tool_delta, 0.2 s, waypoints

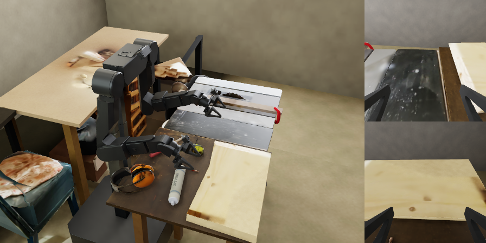R 59 1111 1294, 86 39 -31, -33 -2 -94, 99. L 222 1108 1722, 87 38 -31, -33 -2 -94, 99. Camera 1262, 0 56 83, 100 0 0

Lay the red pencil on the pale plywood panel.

R493493493500497500460
